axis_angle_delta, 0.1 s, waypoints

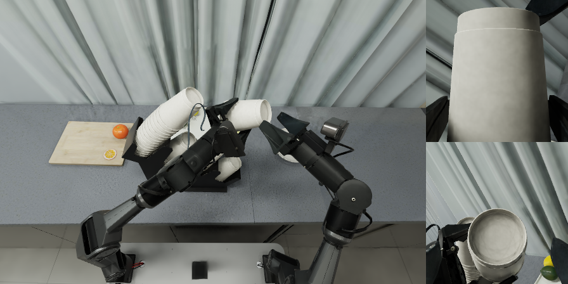R 249 -180 484, 75 65 10, 62 -64 -46, 91. L 294 -105 448, 76 -65 2, -37 -46 -81, 81. Camera -82 -27 883, 56 -2 -83, 1 -100 3

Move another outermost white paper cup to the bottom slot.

right position: 0.0 -0.1 0.0; rotation: 0.28 0.92 0.27 0.5; gripper: 9.2
left position: -0.2 -0.1 0.1; rotation: -0.36 -0.79 -0.50 0.6; gripper: 7.4
